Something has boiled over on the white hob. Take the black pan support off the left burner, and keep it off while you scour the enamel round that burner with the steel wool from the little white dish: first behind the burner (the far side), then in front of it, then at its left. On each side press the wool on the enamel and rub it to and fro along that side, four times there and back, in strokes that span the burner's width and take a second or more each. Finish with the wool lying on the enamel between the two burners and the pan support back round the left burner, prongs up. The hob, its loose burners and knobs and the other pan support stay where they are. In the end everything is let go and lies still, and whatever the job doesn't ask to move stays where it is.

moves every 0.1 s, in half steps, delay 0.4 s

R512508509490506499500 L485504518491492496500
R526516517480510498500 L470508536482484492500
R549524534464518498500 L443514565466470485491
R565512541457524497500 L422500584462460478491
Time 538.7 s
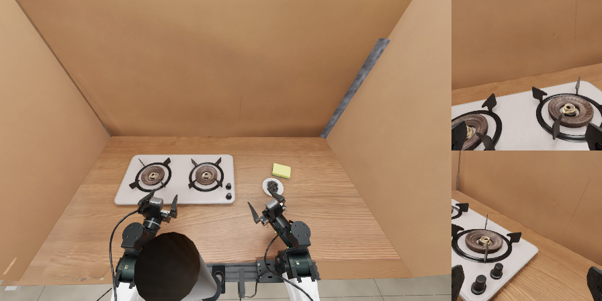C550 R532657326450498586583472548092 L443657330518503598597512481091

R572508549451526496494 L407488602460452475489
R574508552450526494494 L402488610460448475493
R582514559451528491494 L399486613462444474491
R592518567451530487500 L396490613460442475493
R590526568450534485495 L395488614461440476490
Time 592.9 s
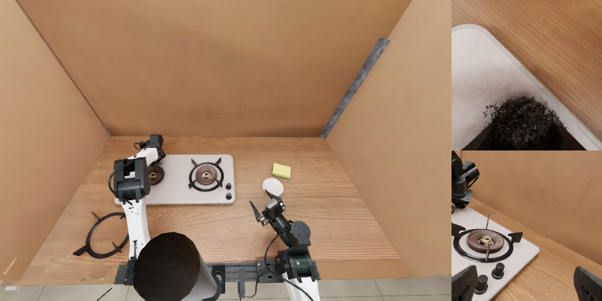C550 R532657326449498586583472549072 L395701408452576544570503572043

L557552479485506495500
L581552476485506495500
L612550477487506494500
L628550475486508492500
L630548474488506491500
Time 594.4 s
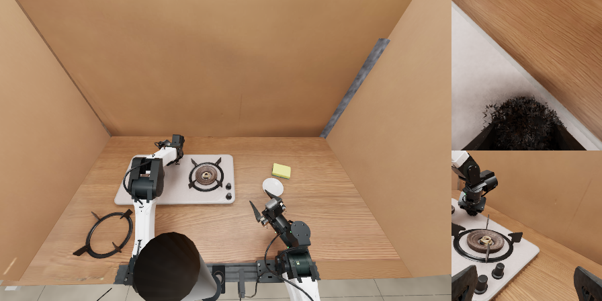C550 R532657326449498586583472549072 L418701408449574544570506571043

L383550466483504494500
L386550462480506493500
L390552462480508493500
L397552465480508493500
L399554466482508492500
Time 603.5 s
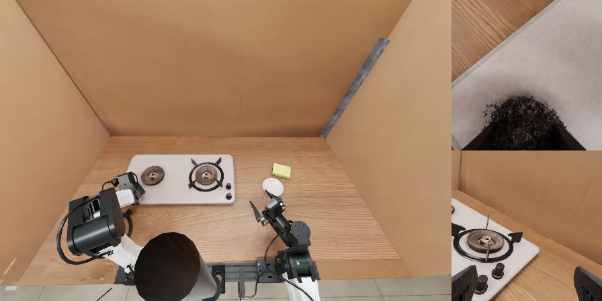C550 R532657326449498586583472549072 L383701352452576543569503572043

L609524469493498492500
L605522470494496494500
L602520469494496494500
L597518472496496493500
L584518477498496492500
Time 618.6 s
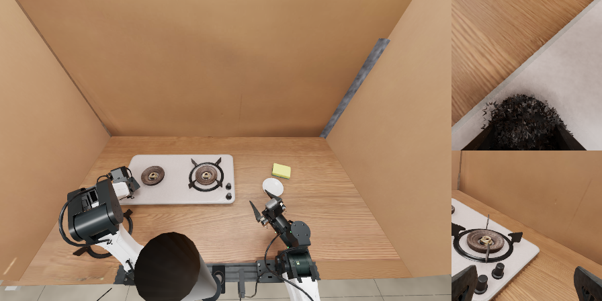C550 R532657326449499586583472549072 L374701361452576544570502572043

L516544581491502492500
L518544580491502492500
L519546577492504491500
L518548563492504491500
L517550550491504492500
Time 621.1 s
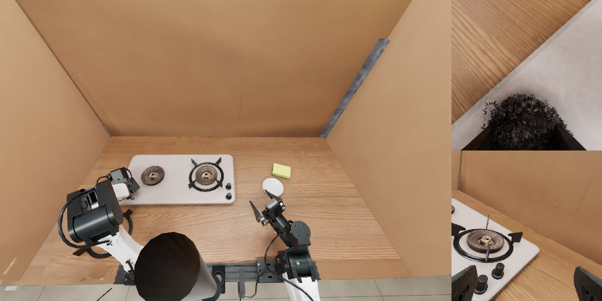C550 R532657326449499586583472549072 L374701359453576544570502571043

L506518471494502494500
L499502482502502499500
L527470482502510499500
L553436483500516500500
L596424486499528498500
L629416507504536500500
L649438514503538498500
L654462515501536497500
L652480523500534496500
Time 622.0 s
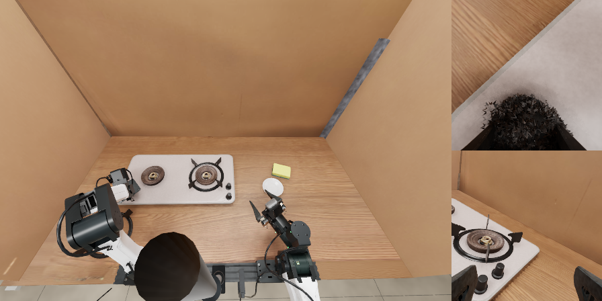C550 R532657326449499586583472549072 L377700355455579542571503570043

L645484532497530495500
L629482560500528496500
L618480593501528495500
L604486609503526494500
L599494607501526495500
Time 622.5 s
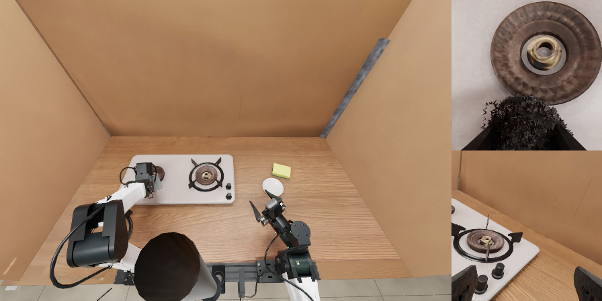C550 R532657326449499586583472549072 L412692358472583549590504544043

L569512580503520494500
L547526554503514494500
L522528526504508495500
L514518520505506497500
L512500516507506496500
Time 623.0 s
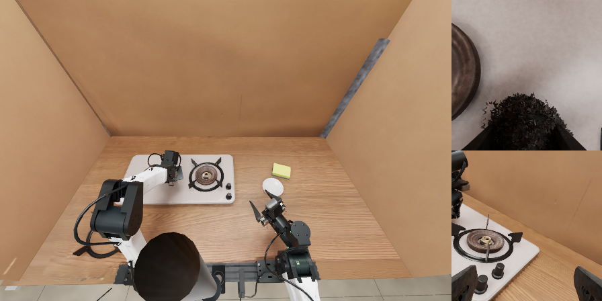C550 R532657326449499586583472549072 L436695375484585549597504526043

L509494508505506497500
L508494507505506497500
L508494507503504498500
L506494503502504496500
L508494502
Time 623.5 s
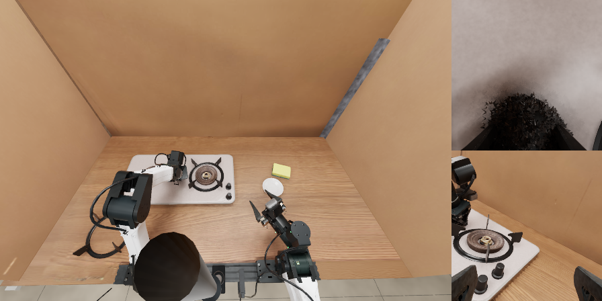C550 R532657326449499586583472549072 L439701379486586549597503523043

L506494503
L504494502
L501494502
L500494500
L500496500
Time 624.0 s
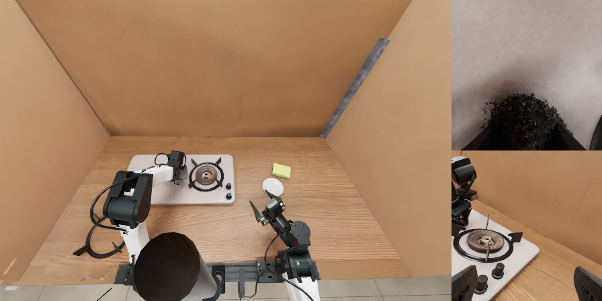C550 R532657326449499586583472549072 L440701380487585550597502522043

L498496501
L497496499
L497496499
L499496498
L499496498
L497496499
L498494501
L498494501
L498494501
L498494501
L498496501
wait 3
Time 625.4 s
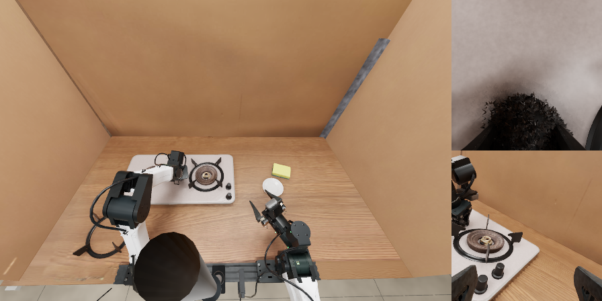C550 R532657326449499586583472549072 L440701380488585551598501521043

L500500500500500500530
L500500500500500500530
L498500501501500502516
hold
hold
hold
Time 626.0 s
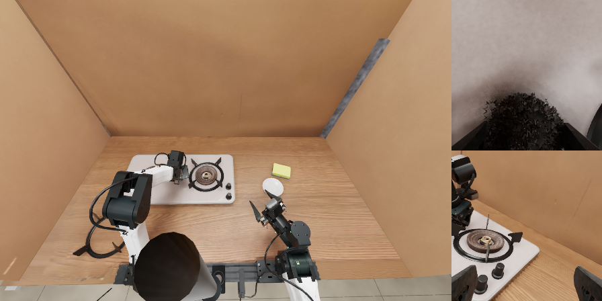C550 R532657326449499586583472549072 L440700380488585551598501521064

L500476493498496501500
L503450485497492499500
L497404471499484498500
L495364471503478498500
L459370461509472495500
L423396450511468496500
L389446428504468495495
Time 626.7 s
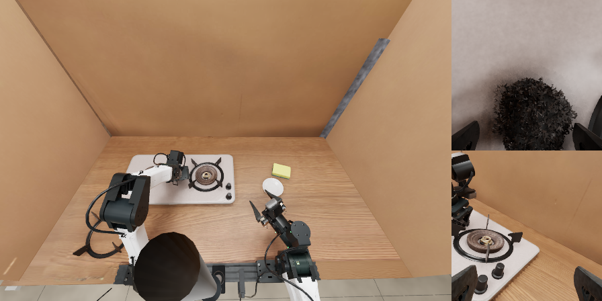C550 R532657326449499586583472549072 L439698376487588546597503522072

L366490408494468497495
L370510402488472495493
L377512402488478495500
L381506405492482493495
L382506404492486493500
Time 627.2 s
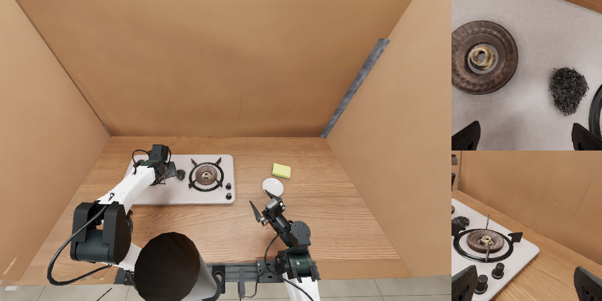C550 R532657326449499586583472549072 L426676363480586547592500539069

L385506405491488492495
L386508406491488492500
L388508410491490492495
L389506412492490491500
L391506422495492491495
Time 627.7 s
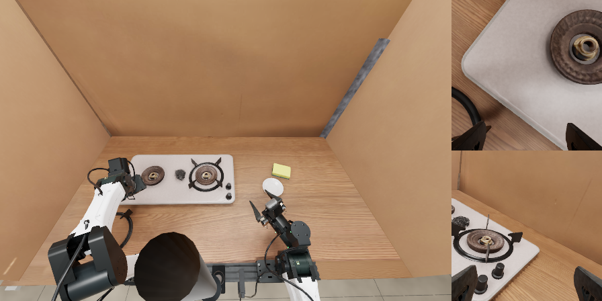C550 R532657326449499586583472549072 L399676344472588539581500558062

L385508437497494495500
L411520466497496495500
L437530490499498494500
L464522509
L479510512
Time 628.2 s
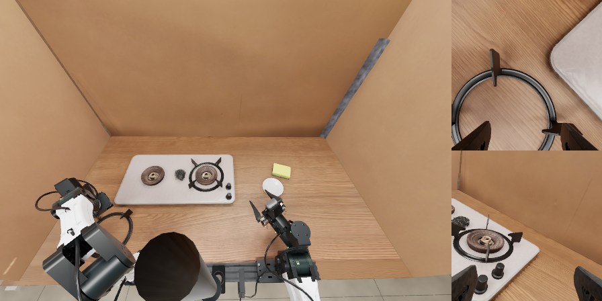C550 R532657326449499586583472549072 L372677322469591528569501572054

L484498512
L484496512
L484496512
L485496513
L490498510
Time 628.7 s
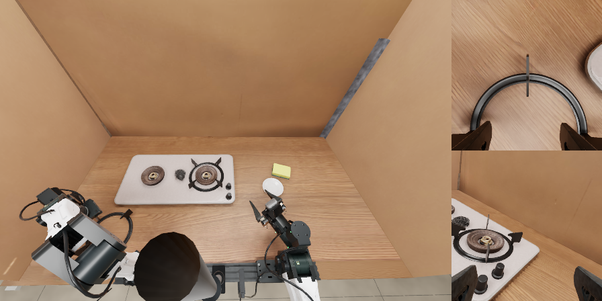C550 R532657326449499586583472549072 L362682316471593524567502575053

L494500506
hold
hold
hold
hold
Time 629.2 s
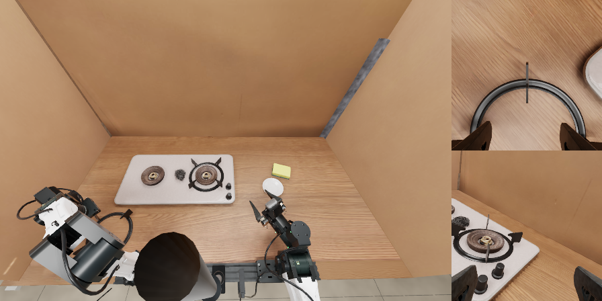C550 R532657326449499586583472549072 L360681317471592526567500574053

hold
L494522506500498500493
L487544514500498500493
L483572519498498497488
L491594517494498494491
L497602511493496492488
L504602507492496491492
